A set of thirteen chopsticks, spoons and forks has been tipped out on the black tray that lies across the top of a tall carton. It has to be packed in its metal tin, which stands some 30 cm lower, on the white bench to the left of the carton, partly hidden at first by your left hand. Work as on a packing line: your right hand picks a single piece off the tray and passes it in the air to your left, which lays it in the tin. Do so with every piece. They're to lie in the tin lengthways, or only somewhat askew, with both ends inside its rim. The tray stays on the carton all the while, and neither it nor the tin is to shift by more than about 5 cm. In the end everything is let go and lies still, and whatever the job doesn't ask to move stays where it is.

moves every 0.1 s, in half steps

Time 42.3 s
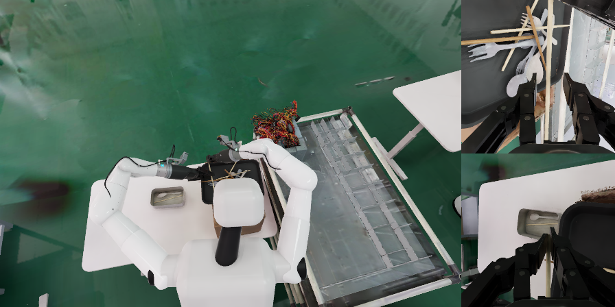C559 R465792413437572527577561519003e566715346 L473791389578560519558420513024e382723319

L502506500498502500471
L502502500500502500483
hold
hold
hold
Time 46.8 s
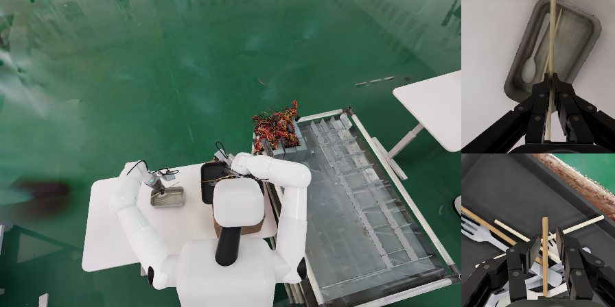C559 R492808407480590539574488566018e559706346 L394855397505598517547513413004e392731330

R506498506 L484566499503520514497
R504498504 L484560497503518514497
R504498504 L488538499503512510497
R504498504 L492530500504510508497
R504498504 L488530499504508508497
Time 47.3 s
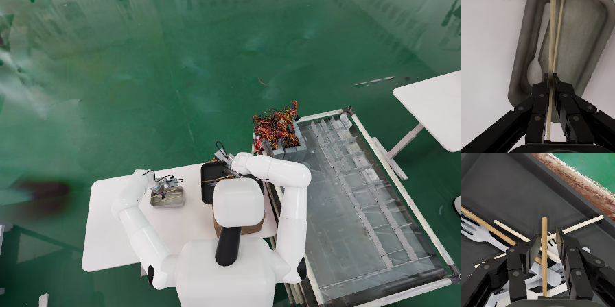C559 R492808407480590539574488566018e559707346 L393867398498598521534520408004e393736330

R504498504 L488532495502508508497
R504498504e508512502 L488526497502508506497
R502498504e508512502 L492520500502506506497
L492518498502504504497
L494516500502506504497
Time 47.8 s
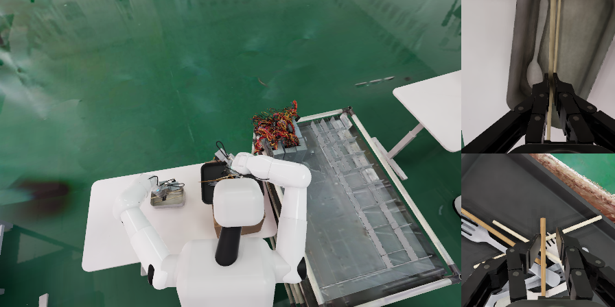C559 R492808408480590539574487566018e559708346 L392873398495597523528523407004e393739330

L492514498502506504497
L490514497502504504497
L490512497500502504497
L492506496
L496502498
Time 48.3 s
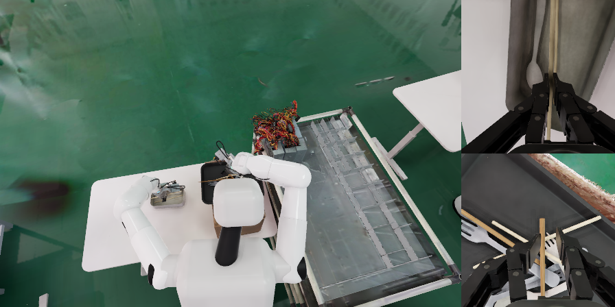C559 R492808408480590540574487566018e559708346 L391875398493597524525524406004e393740330

L494500498
L494500500
L494500500
L496500500
hold
hold
L496500498
L496500498
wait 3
R498520500500498500500 L502520498
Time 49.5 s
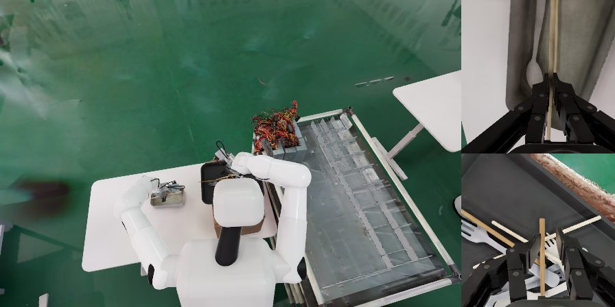C559 R492808408480590540574487566018e559709346 L390876398493597523525524406004e394741330

R498538500498496498500 L506540500
R496546498500498500500 L510550499
R494540504 L508548502
R494534504 L504542502
R496528508 L504538500
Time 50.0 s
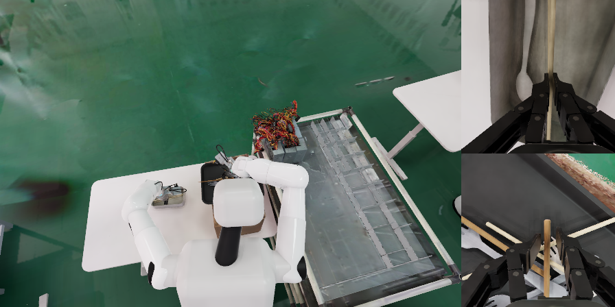C559 R491818409480590540574487566018e559714348 L391887397493597523524524406004e398750331

R494520508e496528506 L504532502
R494516506e498526504 L504528500
R496510502 L504520502
R498506500 L502516502
R498502500502498500482 L504508500500498500514
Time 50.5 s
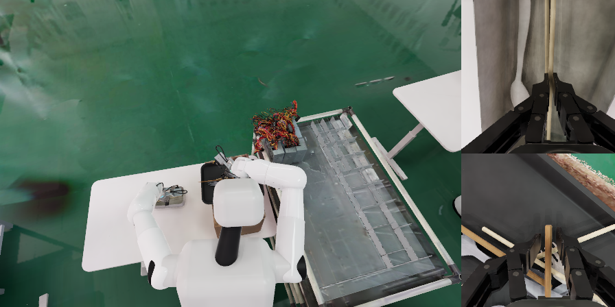C559 R491821410480589540573487567014e558718349 L391892397493597523525524406005e401756331

R498500500502498500482 L504504498500498500514
R498500498500500500491 L502500502500502500512
R500500500500500500495 L500498504
R500500500500500500495
R500500500500500500495
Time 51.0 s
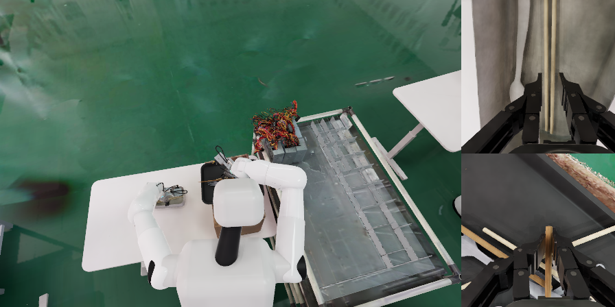C559 R490821410480589540573486567005e558718349 L391893398493597523525524406018e401755331

hold
R502488496 L504478498
R502478494 L504454498
R504460492 L498424506498492494500
R505450490 L500410502495482486500
R503440488498502502495 L512402501493474480500
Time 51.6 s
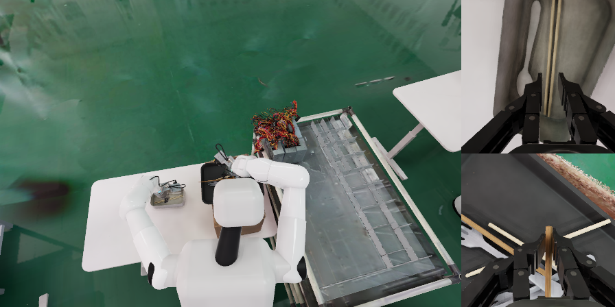C559 R491813408480589540573487567005e559714348 L394877397498598520534519408018e396744331

R501438486496502504495 L518400499491470479500
R492452496493508512495e514490495 L520412499493472482513
R488470499491512518495e518508499 L524424501495476482513
R488484497489512517495 L520436497497480486509
R486486499489512517495 L520436499499480486500
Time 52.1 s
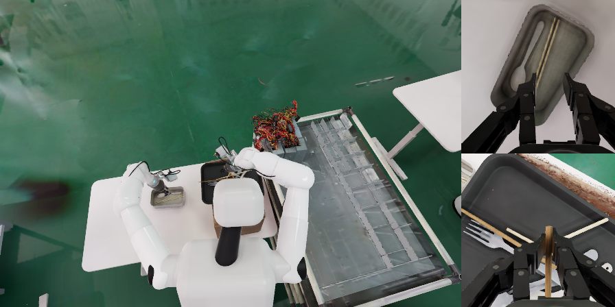C559 R489803407472589536579500562005e562711346 L400857396510598515556507418030e394734332

R480484501489512517495 L524434497497480484500
R480486501489510517495 L522440497497480486500
R478486501489510517495 L526440499497480486500
R478486503489512519495 L530436498497480484500
R478486503489510517495 L526442499499480484500
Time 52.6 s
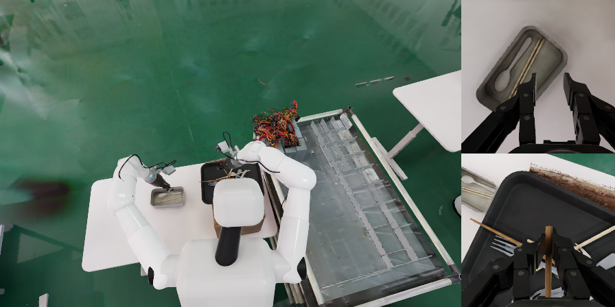C559 R484800408462587530583518553005e564714347 L407841396521597515571496429030e392727330

R478488503489512517495 L528444500497480484500
R474488501487512519495 L532442496495478482500
R478490501489510517495 L532448500497482486500e491488489
R478490505489512517495 L534450498497482484500
R474488505487512519495 L536446494495480482500
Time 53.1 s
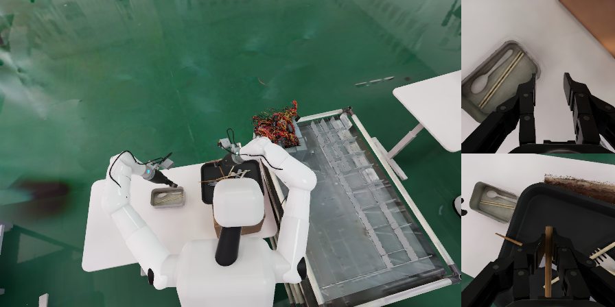C559 R478797409452584526584535542005e565717347 L416828395533593516581482444030e389723327

R478490503489510515495 L530452498497484484500
R476490503489510517495 L536454498495484484500
R470488502487512521495 L542450494493480480500
R478490505489510515495 L534456500495486484500
R478490505489510515495 L534458498495484484500
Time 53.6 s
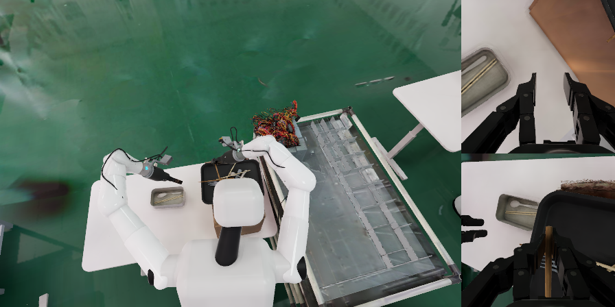C559 R472795410442578523581551530005e566721347 L425817393544588517584466458030e388720326

R470488502487512519495 L546452497491480479500
R476492503489510517495 L536458500495486484500
R478492505489510517495 L534462498493486484500
R474490507487512519495 L546454495491484479500
R478492505489510515495 L536462498493488484500
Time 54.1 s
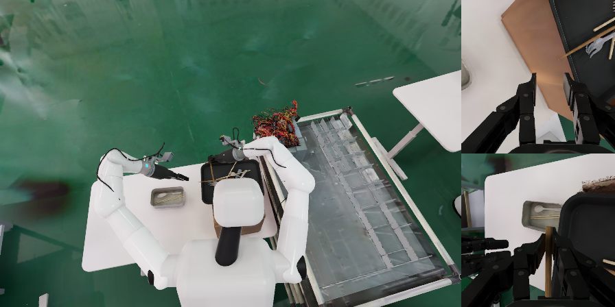C559 R466793411433571521574565516005e566725348 L436806392556581518582449474030e387719324

R490494501496504508495 L538464498491488481500
R496496500 L548458497487484477500
L540466494491488483500e496490494
L540466496491490483500e498490496
L546458497487486479500
